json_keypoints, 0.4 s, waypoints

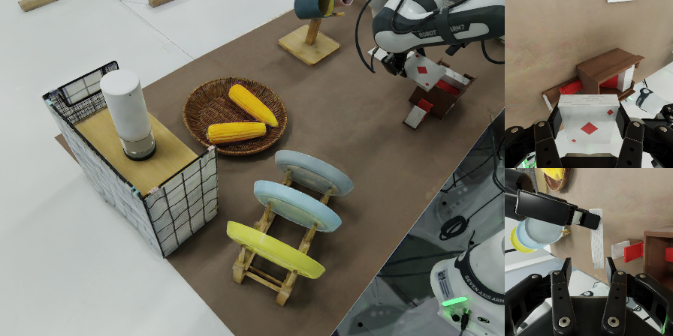R 378 17 210, 10 81 -58, -10 -57 -81, 47. L 431 78 150, -38 -49 -79, -9 -83 55, 67. Camera 246 960 732, 35 -45 -82, -72 -69 7
{"right": {"points": [366.1, -80.2, 279.3, 381.2, 35.9, 236.7, 374.8, -2.3, 182.5]}, "left": {"points": [476.5, 136.6, 245.0, 427.6, 42.4, 174.4, 435.2, 114.1, 126.4]}}

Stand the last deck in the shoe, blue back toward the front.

{"right": {"points": [368.3, -72.1, 273.7, 383.9, 44.6, 233.3, 379.0, 7.4, 178.6]}, "left": {"points": [469.6, 138.1, 258.1, 418.6, 60.2, 179.0, 423.1, 98.0, 152.4]}}
